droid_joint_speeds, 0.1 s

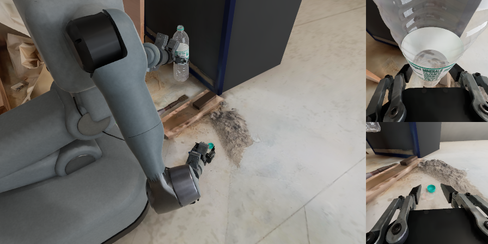R joints -61 54 -36 62 36 39 8, 375 -143 51, 80 49 -35, 52 -85 0, 52. L joints 70 -71 3 -114 -41 20 -69, 465 210 299, 77 35 -53, 42 -91 1, 77. Camera -120 -661 993, 38 56 -74, 83 -56 0

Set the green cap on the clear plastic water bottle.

[-0.01, 0.01, 0.01, -0.01, -0.01, 0.00, 0.00, 0.48, 0.00, 0.00, 0.00, 0.00, 0.00, 0.00, 0.00, 0.65]
